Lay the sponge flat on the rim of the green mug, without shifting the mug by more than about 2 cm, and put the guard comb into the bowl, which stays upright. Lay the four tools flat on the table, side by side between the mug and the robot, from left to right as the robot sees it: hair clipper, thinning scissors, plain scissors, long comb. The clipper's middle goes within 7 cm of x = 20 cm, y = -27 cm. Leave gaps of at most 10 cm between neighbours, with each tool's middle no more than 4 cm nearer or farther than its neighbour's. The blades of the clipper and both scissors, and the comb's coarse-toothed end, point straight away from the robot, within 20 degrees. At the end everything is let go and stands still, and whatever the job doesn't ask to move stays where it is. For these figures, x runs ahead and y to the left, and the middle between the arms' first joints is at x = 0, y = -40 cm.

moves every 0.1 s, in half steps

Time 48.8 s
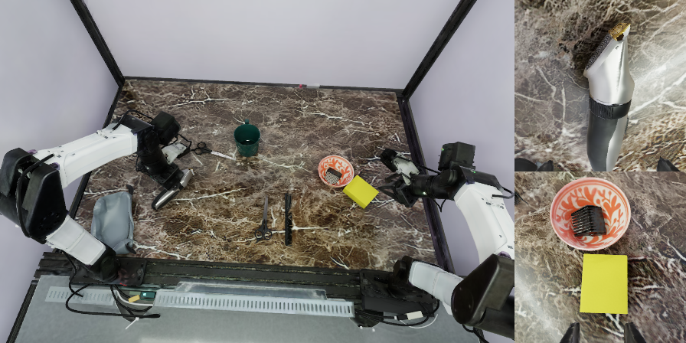C561 R592684341457580542570499572032 L434699348500600499584499445071

R501500514506508506500
R501502512504506506500
R501502512504506504500
R502502510504504504500
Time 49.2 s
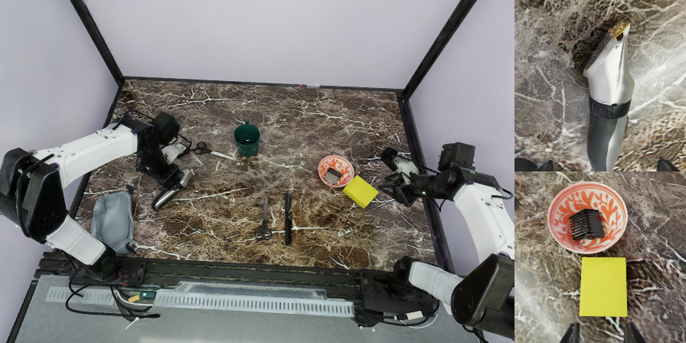C561 R591684342457579544571500570032 L434699348500600498584499445071

R502500508
R502500506
hold
hold
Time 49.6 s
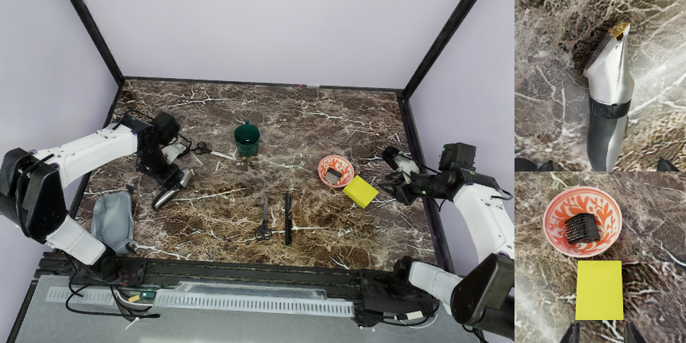C561 R592684343456577546572499569032 L434699348500600498584499445071

hold
R500502496
R500502498
hold
R500502498
R500502498
R500502498
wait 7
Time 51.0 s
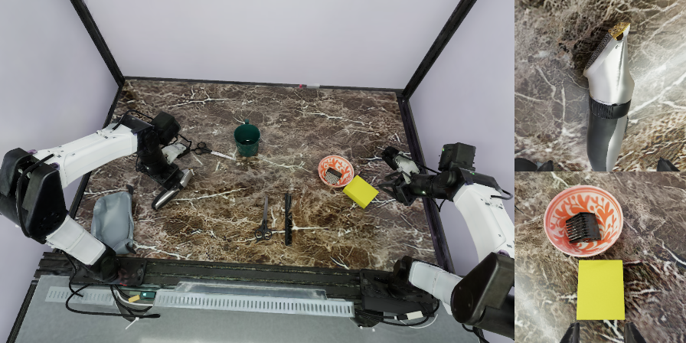C561 R592684343456578545572500569032 L434699348500600498584499445071

hold
L502522500500504502500
L504542498500508502500
L504570500500508502500
L504590502500508500500
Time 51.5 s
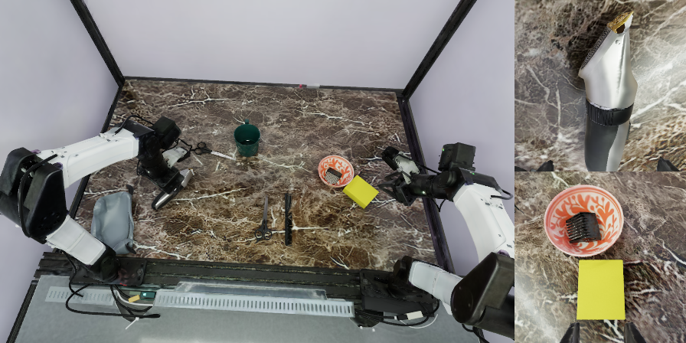C561 R592684343456578545572500569032 L434704347499600498583499444071

L506586508500506500500
L508574510
L511544515
L509524516504504498500
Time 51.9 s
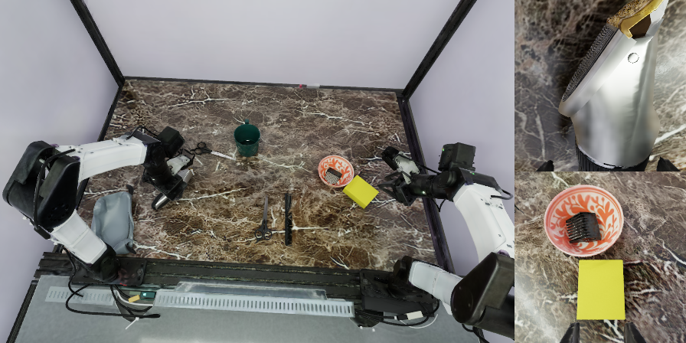C561 R592684343456578545572500569032 L434713347499600498582499443071

L506514510
L504514504
L502514502498502502460
L500514500498502502460
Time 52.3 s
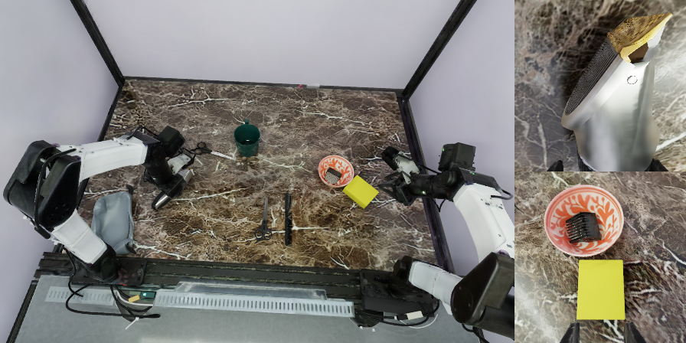C561 R592684343456578545572500569032 L435713348500600499582499443050

L500512500498502502460
L500510500498502502460
L500508500498502502460
L500508500500502502460
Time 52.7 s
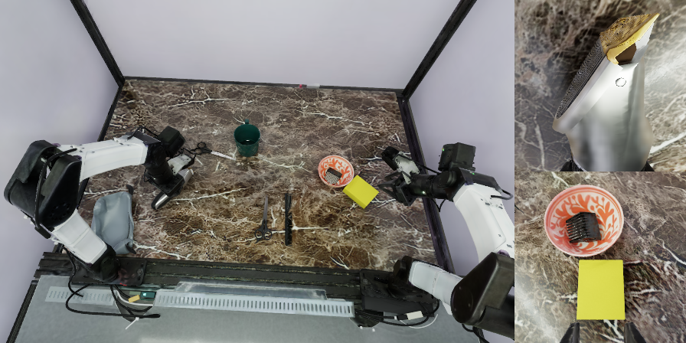C561 R592684343456578545572500569032 L435714348501600499582499443042

L500510500
L500510500
L500508500
L500508500
L500508500
L500508500
L500510500
L500508500
L502484498498500502490
L506460496
L539444476498480502490
L574428458500462500490
L609434437502440500490
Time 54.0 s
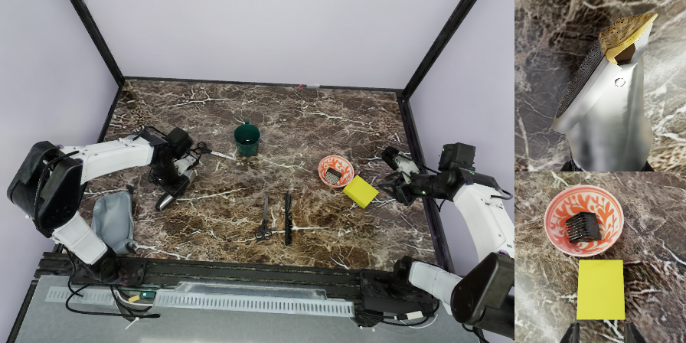C561 R592684343456578545572500569032 L441710344499600498584500446042

L620444424502422498490
L620460424502412498490
L617472426502406498490
L588500448500418500490
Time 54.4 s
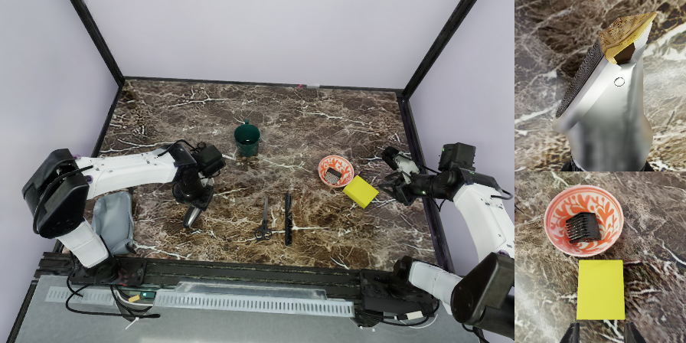C561 R592684343456578545572500569032 L461707332499600499596500472042

L560522465500432500490
L527526489500450498490
L516522505504466496490
L510510508504478494490
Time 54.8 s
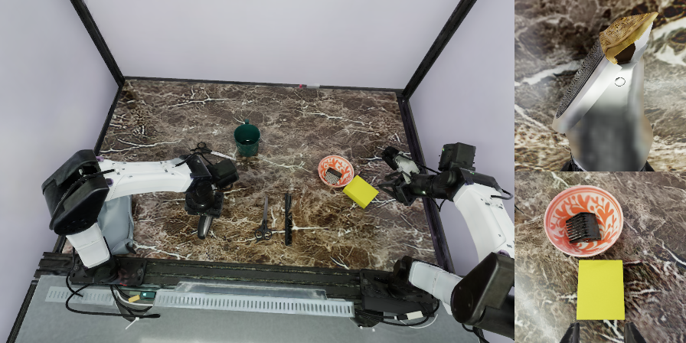C561 R592684343456578545572500569032 L466712328498600498600502491042

L506502506502486496490
L502496504502490498490
L500492502502492498490
L500492502500492498490
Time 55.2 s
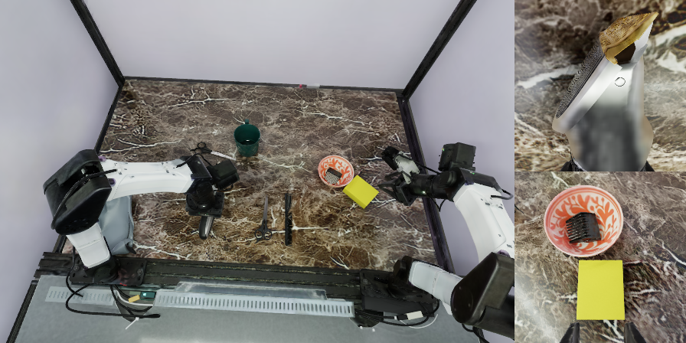C561 R592684343456578545572500569032 L466713329499600498600501494042

L500492502500492498490
L498492502500494498490
L500492500
L502492500
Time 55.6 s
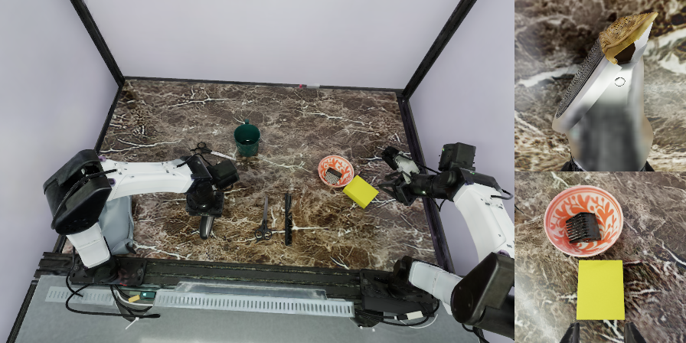C561 R592684343456578545572500569032 L466713329499600498600501496042

L502492500
L502492500
L502492502
L502492502
L502492502
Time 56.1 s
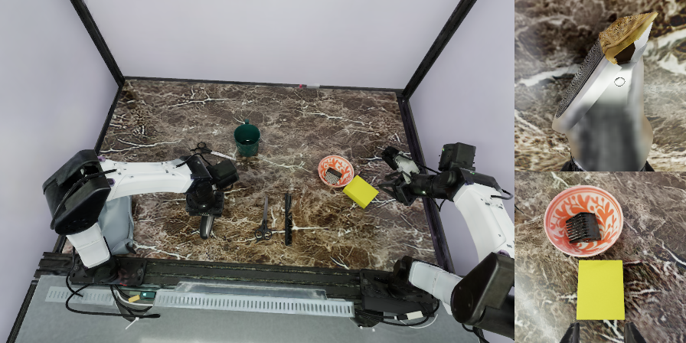C561 R592684343456578545572500569032 L466713329499600498600501496042

L500494502
hold
hold
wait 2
L498500500500500502523
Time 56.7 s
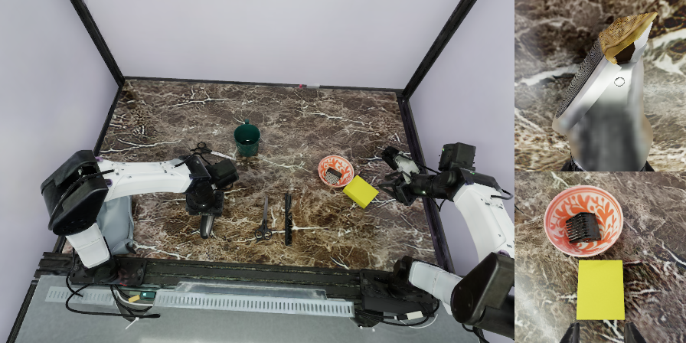C561 R592684343456578545572500569032 L466712329500600499600500496042

L498500500500500502523
L498500500500500502522
L500502500
hold
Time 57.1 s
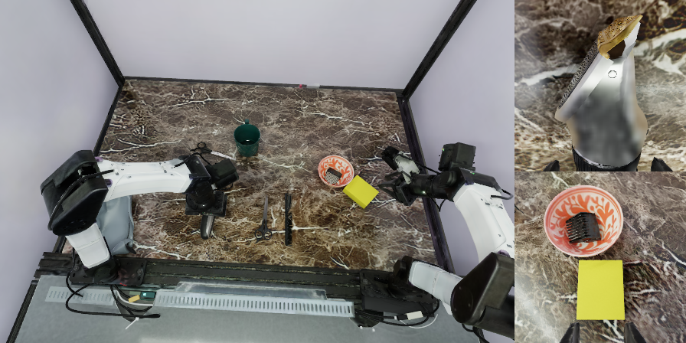C561 R592684343456578545572500569032 L466712329500600499600500496063

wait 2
L500474500
L500448500
L499408516504514500500
L495378530508528498500
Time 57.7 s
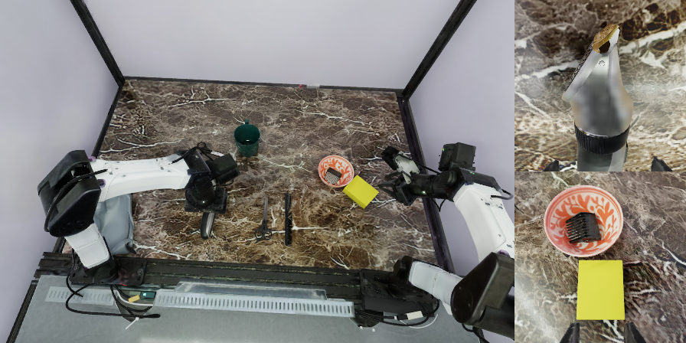C561 R592684343456578545572500569032 L467705330501600499600499494063

L481404569518564495483
L467446602526594497483
L456498624530618497488
L463524636534632494500
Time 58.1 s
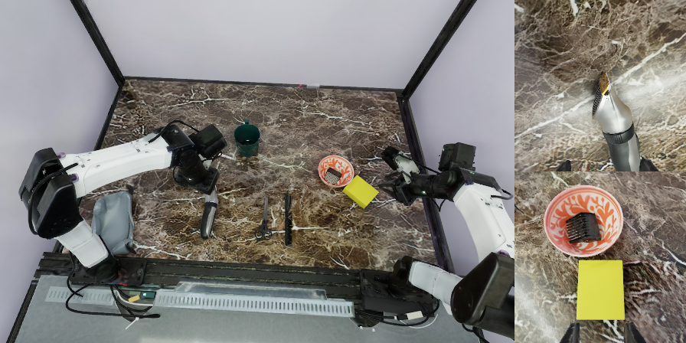C561 R592684343456578545572500569032 L463694344508599507592496460047

L477534641535642484500
L489540641533648476500
L499544642528654467500
L503548646522658461500
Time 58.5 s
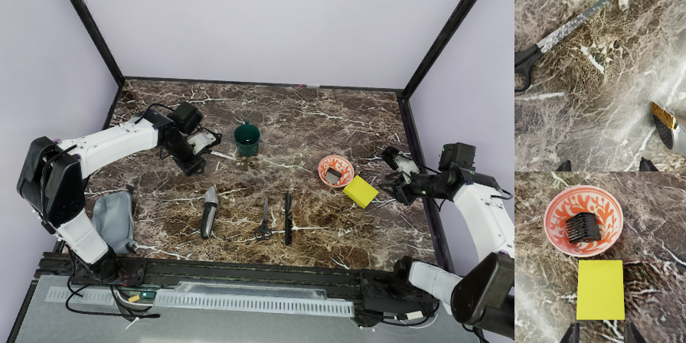C561 R592684343456578545572500569032 L456698362520598509556496418047

L511538650518660453500
L515526651517660447500
L514520617510642451500
L508522576502624458500
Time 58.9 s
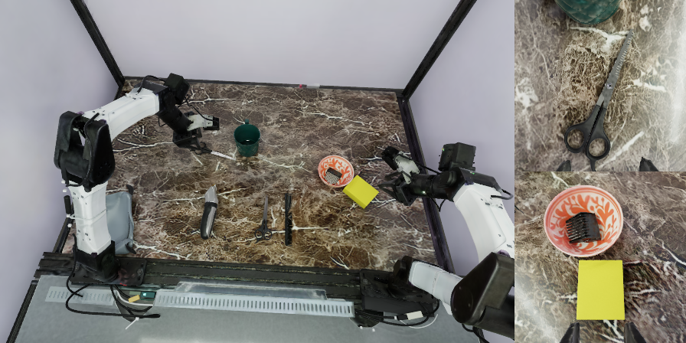C561 R592684343456578545572500569032 L455701388539592500500499400047

L509520522495590470500
L511514471489556481500
L514502453487532487500
L518498467491520488500
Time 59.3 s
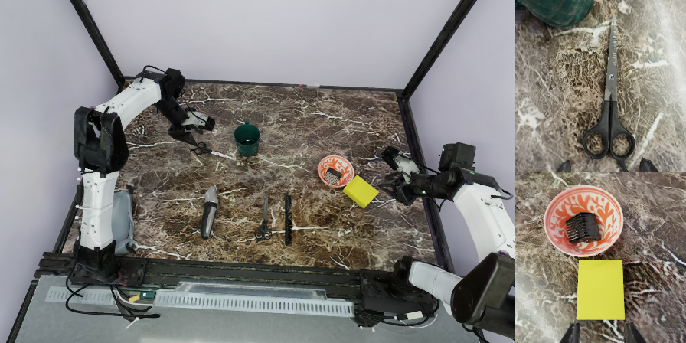C561 R592684343456578545572500569032 L453704390543589487474498404047

L519498479495512488500
L519500485496508490500
L517500489498506492500
L514502491496502494500
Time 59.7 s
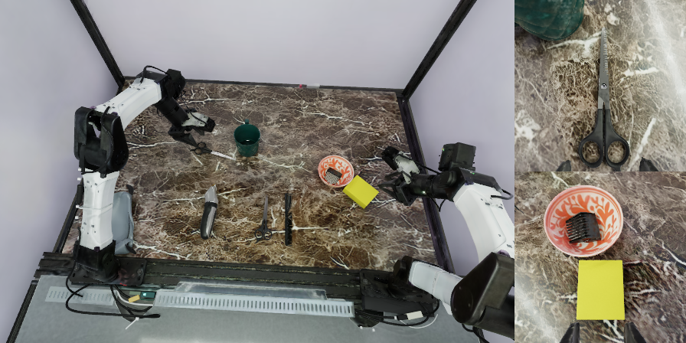C561 R592684343456578545572500569032 L455703388546588484469499405047

L508504494
L504506498
L498508500
L498508500
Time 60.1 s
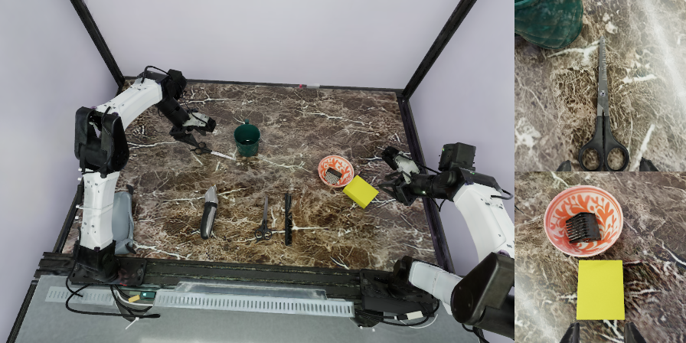C561 R592684343456578545572500569032 L456703388547587483469499405047

L498508500
L498508500
L496508500
L498506500
hold
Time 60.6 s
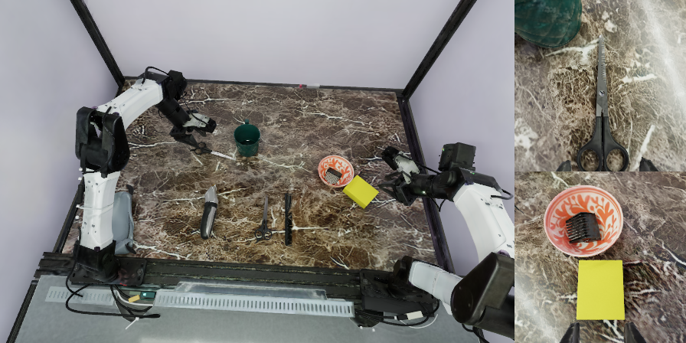C561 R592684343456578545572500569032 L456703388547587483469498405047

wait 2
L512522495500500502500
L528544491500502502500
L532564490
L532574494
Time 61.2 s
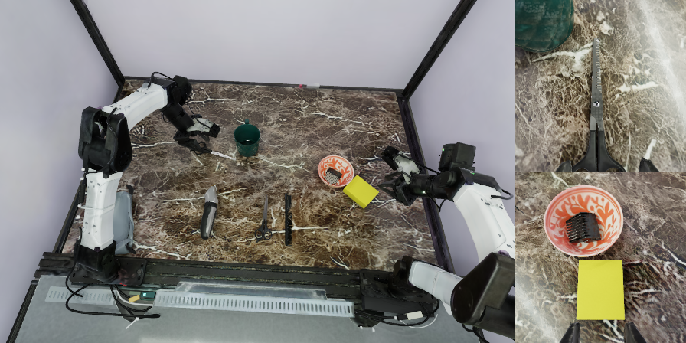C561 R592684343456578545572500569032 L459709385546587480468495405047

L518564503
L507548512508500500500
L503526516510500500500
L503512516510500500500
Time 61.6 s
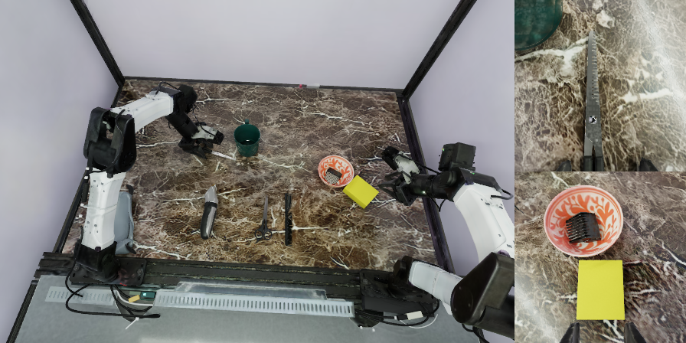C561 R592684343456578545572500569032 L460715384546586480468495406047

L501508512506500500500
L498508508
L498508506
L496508506
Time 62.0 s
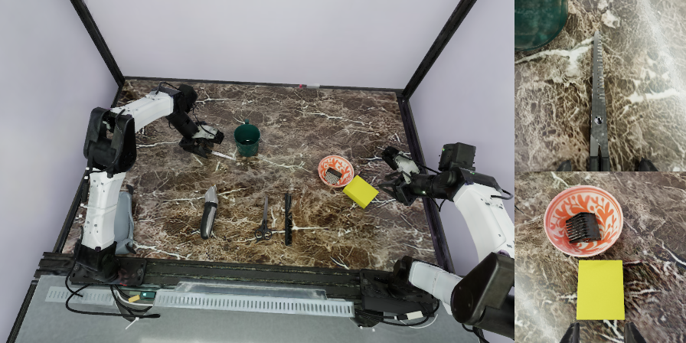C561 R592684343456578545572500569032 L461715385547586481468497405047

L498508506
L496508504
L496508504
L496508504
L496508502
L496506500
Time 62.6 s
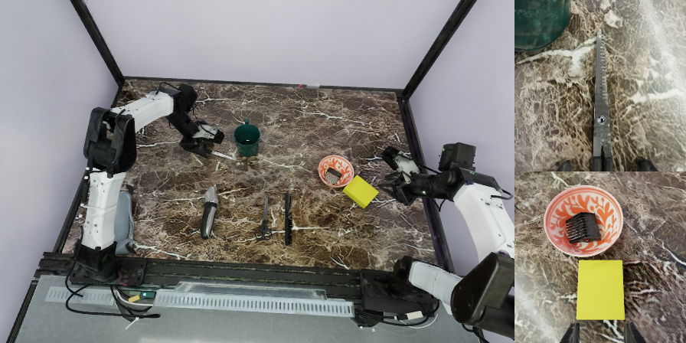C561 R592684343456578545572500569032 L461715386547586482468497405047

L496506498
L496506500
L496506498500500502460
L498506498500500502460
L496506494498500502469
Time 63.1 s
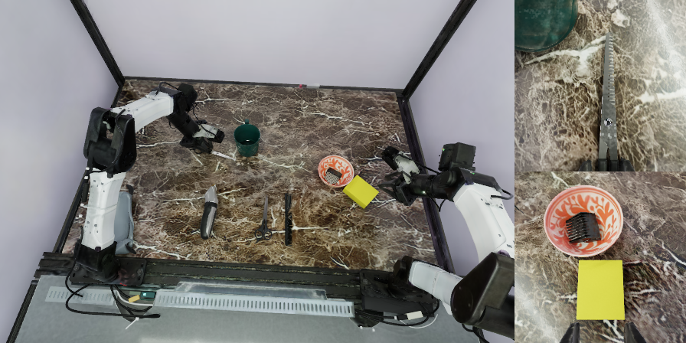C561 R592684343456578545572500569032 L461715387548586484468500405019

L496506490496500504482
L494506490496500504482
L494506490496500504482
L477494475
L460482460
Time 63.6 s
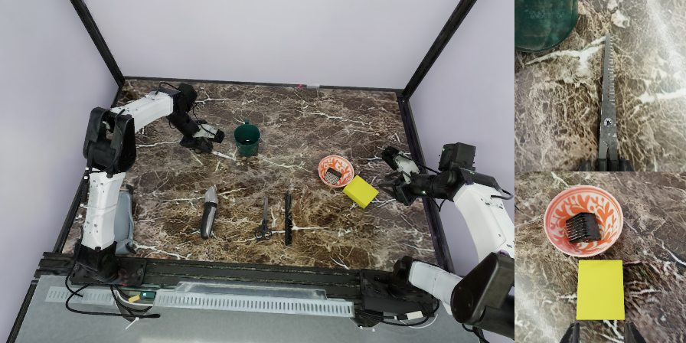C561 R592684343456578545572500569032 L461715386548586484468500405019

L460460458
L464438466494500504490
L477438485
L484440491
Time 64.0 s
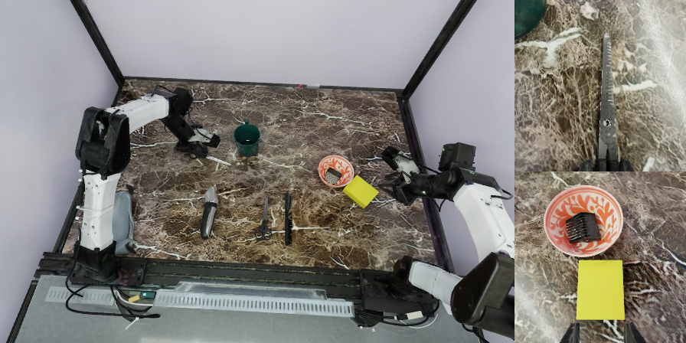C561 R592684343456578545572500569032 L457715381545587481468496405019

L490440496
L492440500
L494440502506502498490
L494440502506500498490
